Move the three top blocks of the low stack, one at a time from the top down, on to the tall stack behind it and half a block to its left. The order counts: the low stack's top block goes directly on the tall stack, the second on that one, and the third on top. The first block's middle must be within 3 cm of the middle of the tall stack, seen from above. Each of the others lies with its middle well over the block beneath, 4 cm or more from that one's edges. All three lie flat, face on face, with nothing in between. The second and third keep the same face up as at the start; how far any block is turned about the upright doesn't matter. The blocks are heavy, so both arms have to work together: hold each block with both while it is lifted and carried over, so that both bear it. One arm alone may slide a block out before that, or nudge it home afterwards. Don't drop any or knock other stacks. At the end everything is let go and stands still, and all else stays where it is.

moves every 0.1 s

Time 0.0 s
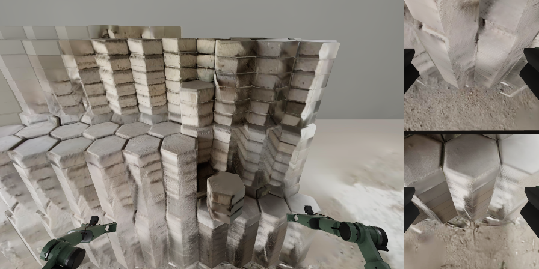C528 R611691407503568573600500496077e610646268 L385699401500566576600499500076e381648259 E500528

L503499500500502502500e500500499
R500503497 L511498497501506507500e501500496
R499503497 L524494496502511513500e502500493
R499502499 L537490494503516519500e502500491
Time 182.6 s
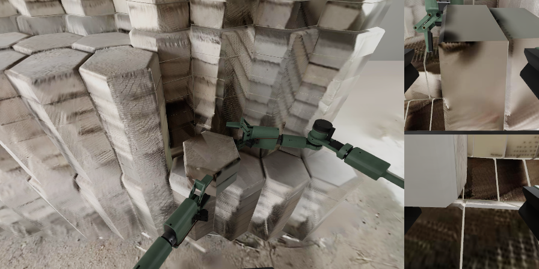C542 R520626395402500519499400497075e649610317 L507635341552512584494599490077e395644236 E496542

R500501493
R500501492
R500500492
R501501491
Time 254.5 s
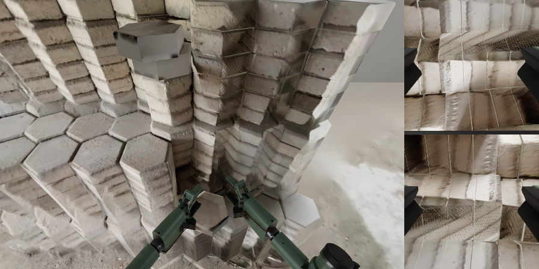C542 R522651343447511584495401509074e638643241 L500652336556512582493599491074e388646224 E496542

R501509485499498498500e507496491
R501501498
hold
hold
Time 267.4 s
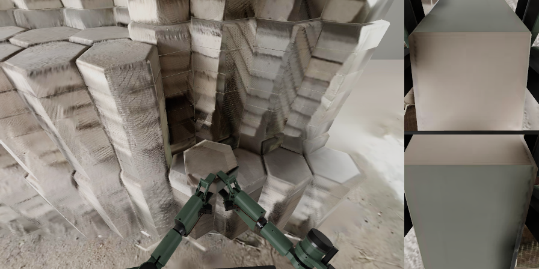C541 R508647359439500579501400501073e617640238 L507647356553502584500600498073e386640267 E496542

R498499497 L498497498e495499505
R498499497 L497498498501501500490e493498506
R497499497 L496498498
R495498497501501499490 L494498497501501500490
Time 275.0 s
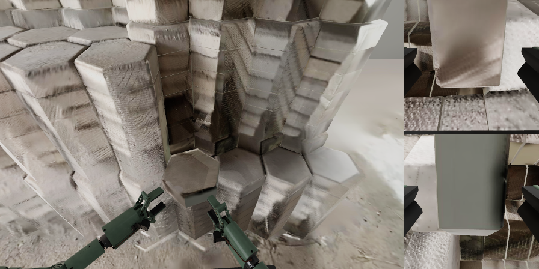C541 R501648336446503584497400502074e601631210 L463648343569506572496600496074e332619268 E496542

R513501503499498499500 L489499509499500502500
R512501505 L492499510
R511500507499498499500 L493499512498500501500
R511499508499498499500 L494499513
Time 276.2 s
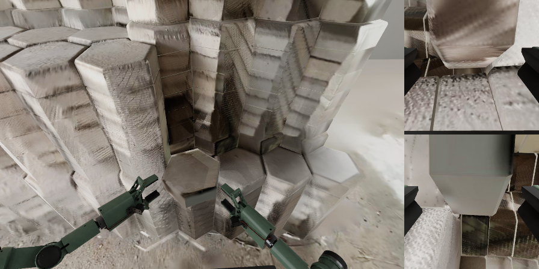C541 R512648346440508579494400506074e620635225 L457647354569511572493599492074e328613274 E496542

R504500508499498499500 L499500504499501501500
R503500505 L500500503
R502500505
R501500506
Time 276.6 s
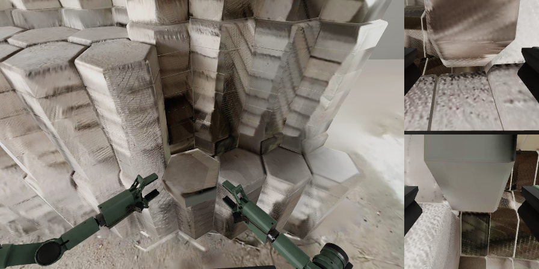C541 R513647348439509578493400507074e623636229 L457647355569512571492599491074e327612274 E496542

R501500507499499500500
R502500506
R502500505
R501500504500499499500
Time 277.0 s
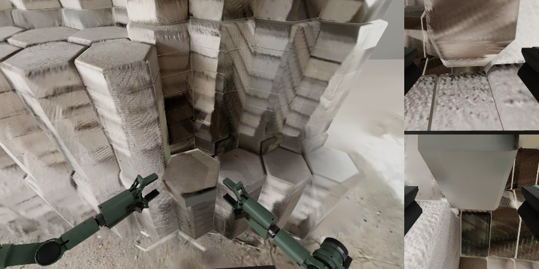C541 R514647351438510578493401507074e625637232 L457647355569512571492599491074e327612274 E496542

R501500504
R501500504
R500500504
R500500504499499500500
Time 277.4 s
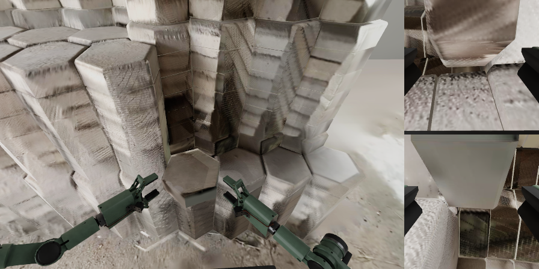C541 R515647353437511577492401507074e626637235 L457647355569512571492599491074e327612274 E496542

R501501504
R501501504
R501500504
R501500504500499500500
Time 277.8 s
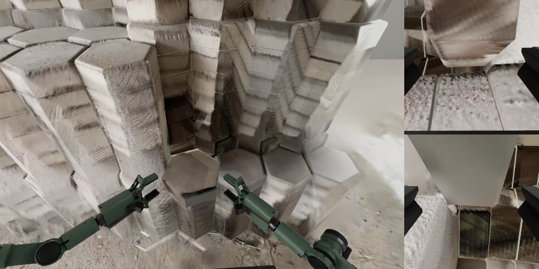C541 R515646354437511577492401508074e627637238 L457647355569512571492599491074e327612274 E496542

R501500504
R501501503
R500501501
hold
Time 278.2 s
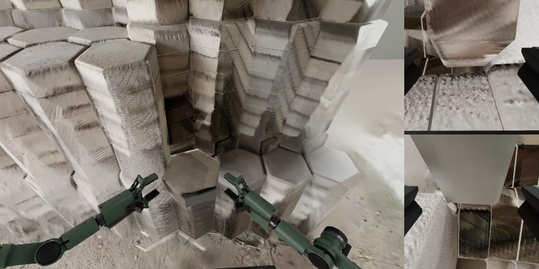C541 R515647355436511576492401508074e628637240 L457647355569512571492599491074e327613275 E496542

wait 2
R496500504498500499500 L503500505499499501500
R492500509497499498500 L507499509499499502500
R490498510498499498500 L509499510498500501500
R491499509498500498500 L508499510497500501500
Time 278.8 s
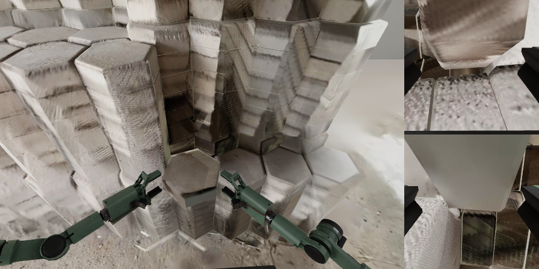C541 R512648359436516575489401512074e626639244 L459647358568516571489599489074e329614276 E496542

R492500508 L508499510498500501500
R493500508498500499500 L507500509498500501500
R494500507 L506499507
R494501506499500498500 L505500507498500501500
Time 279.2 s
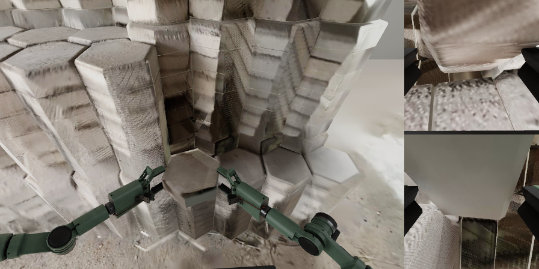C541 R510647362436519575488402514074e622640247 L462646362568519571487598486074e332614280 E496542

R494500506 L505500506
R497500504 L503500504
R499502502499500500500 L502503502
R498505501 L502505502499500501500
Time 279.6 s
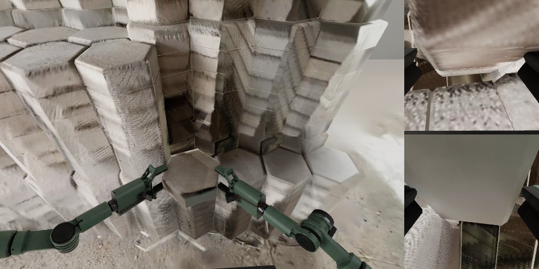C541 R508648363437520575487402515074e620641249 L463647364568520571486598485074e333615282 E496542

R498505502 L502505502
R499504502 L501504502
R499504501 L500504501
R500505500 L500504500
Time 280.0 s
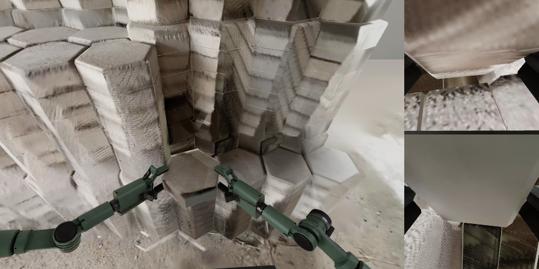C541 R508649364437519575488402515076e620641250 L464648364568521571485598485074e334615282 E496542

R500505500 L501505500501500499500
R498503501503500502500 L502503502504500497500
R498502502506500505500 L503501502506500495500
R498502502505500504500 L503501501505500496500
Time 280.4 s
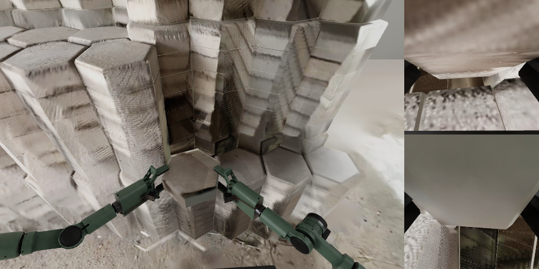C541 R507648365436512576493401509076e620641250 L465648365568512572492599491075e336618281 E496542

R498501502505499503500 L502501502505500497500
R498501503506499504500 L502499503506500495500
R497501503506500505500 L503499503507500495500
R497501502504500504500 L503500502505500497500
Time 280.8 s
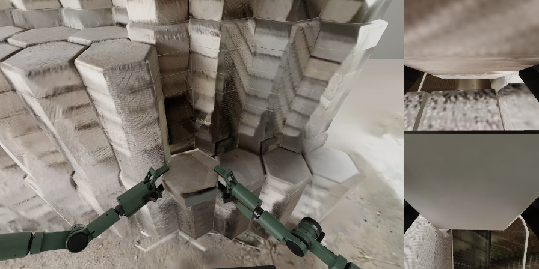C541 R506648366435501576499400500077e621641252 L466648366569501573499600499075e339619282 E496542

R499500501502500502484 L502498501502500499486
R500498500501500501484 L501497500501500499485
R500500500500500500488 L500500500500500500488
R500501500500500499489 L500501500500500500488
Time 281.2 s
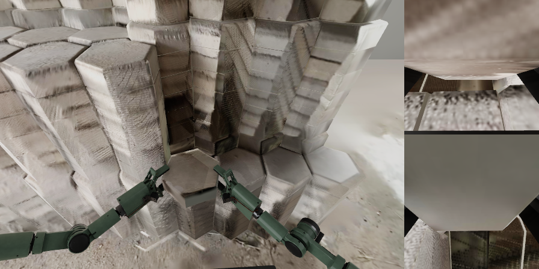C541 R506648366435499576501400499073e621641252 L466648366569500573500600500073e339619282 E496542

R500501500500500499489 L500500500500501500488
hold
hold
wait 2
R500496500 L500495500
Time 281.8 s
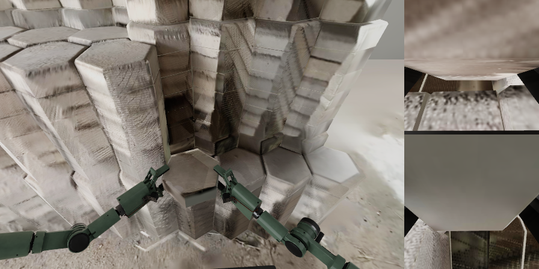C541 R506648366435499576501400500073e621641252 L466648366569501572500600499073e339619283 E496542

R500490500 L501489500
R500488501 L500487500
R499485500 L500486499
R499484500 L500484499
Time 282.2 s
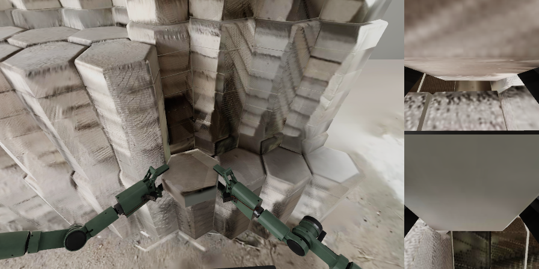C541 R506647365435503576500400505073e621641251 L466647366570504572500600494073e337618282 E496542

R500489501 L500488500
R500487501 L500487501503499501490
R501483501 L500482501503499501490
R501481501503500499490 L500480501503500501490
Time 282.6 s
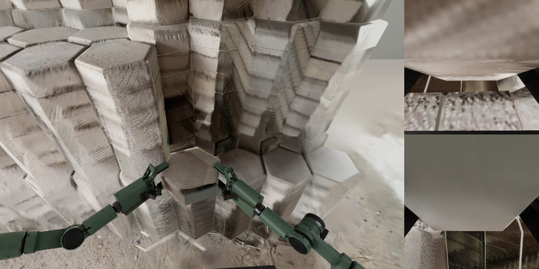C541 R506643365435504576500400505073e621641251 L466643365569504572499600495073e336618281 E496542

R500480501 L500480501
R500481501 L500480501
R500486501503500499490 L500485501
R500492501 L500492501
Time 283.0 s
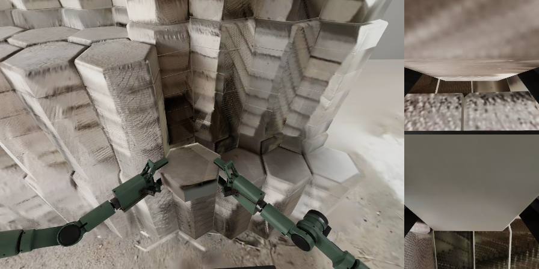C541 R506638365435504576500400505073e621641251 L466638365569504572499600495073e335617280 E496542

R500495501 L500494501
R500495501 L500494501
R500494501 L500495500
R500496501 L500494500
R500498500 L500494501
R500498500 L500494501
L500494501
L500495501
L500495500
L500495501
L500495501
L500494500
R500493500e499493498 L500488500e500493500
R500486500e499486498 L500481501e500486501
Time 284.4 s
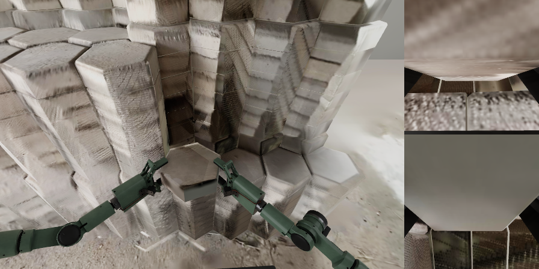C541 R506637365435503576500400505073e621640251 L466637365569504572499600495073e335617280 E496542

R500481500e500482499 L500476501e500482501
R501481500e500482500 L500476501e500482501
R501482500e500482500 L500477501e500482501
R500482500e500482500 L500477501e500482501
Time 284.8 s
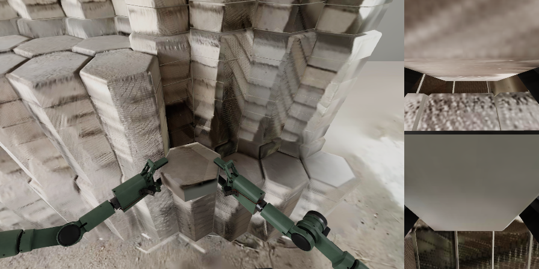C541 R511633362434503575500400504073e626637248 L471633362569504572499600496073e341613277 E496542

R500482500e500482500 L500477500e501482501
R500483500e500482500 L500477500e500482501
R500482500e500482500 L500477501e501482501
R500482500e500482500 L500477501e501482501
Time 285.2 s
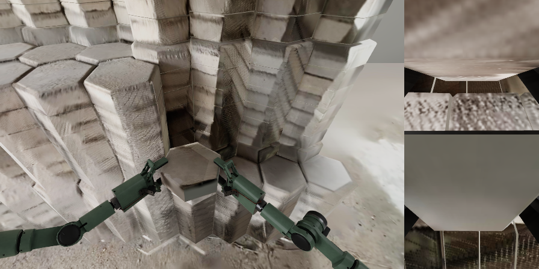C541 R511633366434503575500400504073e626637252 L471633366569504572499600496073e341613280 E496542

R500482500e500481500 L500477501e500481501
R500482500e500482500 L500477501e500482501
R500482500e500482500 L500477500e500482500
R500482500e500482500 L500477501e500482500
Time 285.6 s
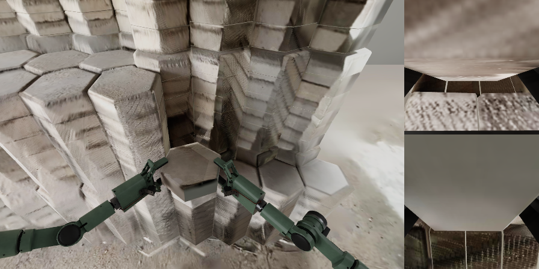C541 R507639365436503577500400504073e619643248 L467639365571504571499600496073e335619282 E496542

R500481500e500482500 L500477501e500482501
R500482500e500482500 L500477500e500482501
R500482500e500482500 L500476501e500481501
R500482500e500482500 L500477501e500482501
